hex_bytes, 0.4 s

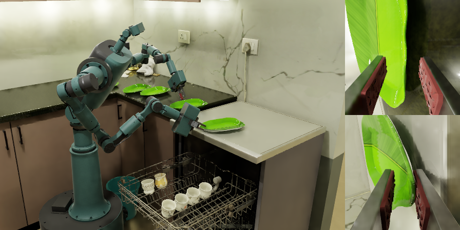R 150 653 1613, 79 51 34, -45 86 -24, 14. L 63 626 2052, 33 77 -55, -40 64 65, 28. Camera 671, 0 34 94, 100 0 0

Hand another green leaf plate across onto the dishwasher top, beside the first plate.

8177DB674800800800BEC80F7FC917812806813D86
